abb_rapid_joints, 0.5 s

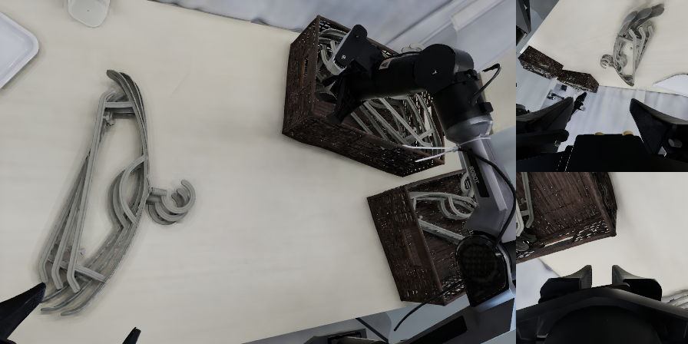R joints 6 116 -108 8 67 -51, 481 -212 192, 31 15 -94, -80 58 -17, 25. L joints -84 21 -30 38 62 114, 133 183 246, 60 -56 -57, 50 82 -28, 99. Camera 162 206 684, 26 -45 -85, -8 -89 45
T_ROB_R: MoveAbsJ [6.0,116.0,-107.7,7.9,66.5,-51.1], vmax, fine, tool0;
T_ROB_R: g_MoveTo 24.7;
T_ROB_L: MoveAbsJ [-84.4,21.2,-30.1,38.0,62.3,114.3], vmax, fine, tool0;
T_ROB_L: g_MoveTo 98.8;

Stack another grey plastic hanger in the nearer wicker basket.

T_ROB_R: MoveAbsJ [23.4,118.7,-108.9,4.1,64.9,-74.5], vmax, fine, tool0;
T_ROB_R: g_MoveTo 25.6;
T_ROB_L: g_MoveTo 99.8;
